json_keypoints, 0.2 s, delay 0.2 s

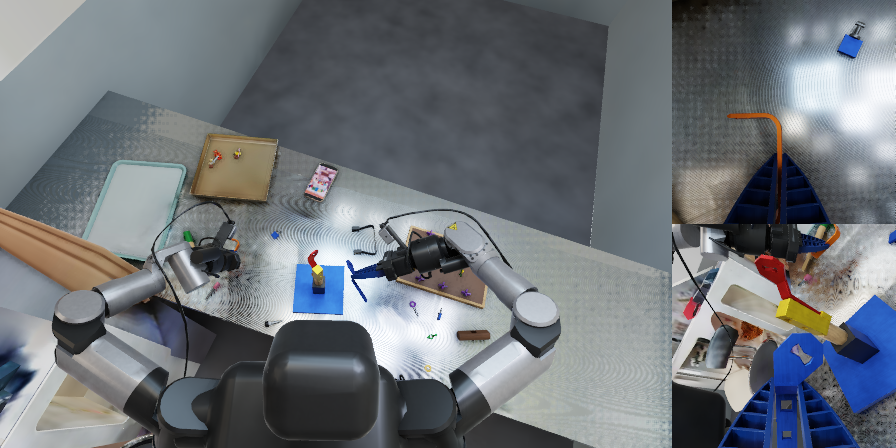R 339 -107 221, -16 91 -38, 59 -22 -78, 18. L 458 282 59, 46 -17 -87, -35 -94 0, 3. Camera 30 -36 1193, 43 -1 -90, 1 -100 2
{"right": {"points": [357.2, -216.0, 267.1, 327.5, -102.4, 236.0, 349.6, -110.8, 206.7]}, "left": {"points": [402.2, 302.3, 163.4, 453.8, 270.8, 59.1, 462.0, 292.6, 59.1]}}

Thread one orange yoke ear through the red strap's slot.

{"right": {"points": [357.2, -216.2, 267.0, 332.9, -104.6, 229.0, 344.6, -109.1, 213.5]}, "left": {"points": [436.6, 280.2, 240.6, 491.5, 245.9, 139.1, 499.2, 264.4, 139.0]}}
